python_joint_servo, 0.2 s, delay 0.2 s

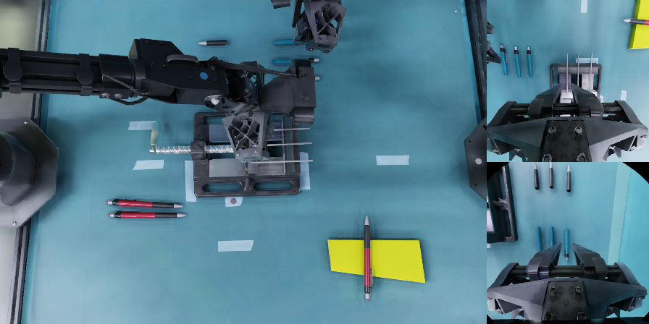R joints -39 21 14 20 40 -54, 258 -79 49, 0 36 -93, 100 2 0, 26. L joints 9 19 11 -5 38 11, 63 -16 76, 0 -36 -93, -100 -1 0, 20. Camera -156 1 782, 22 3 -98, -1 -100 -4
right.servo_j([-0.689, 0.366, 0.248, 0.354, 0.700, -0.950])
right.gripper.move(0.026)
left.servo_j([0.159, 0.324, 0.184, -0.089, 0.670, 0.196])
left.gripper.move(0.020)

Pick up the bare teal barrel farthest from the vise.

right.servo_j([-0.697, 0.385, 0.269, 0.366, 0.678, -0.973])
right.gripper.move(0.027)
left.servo_j([0.157, 0.360, 0.201, -0.093, 0.642, 0.199])
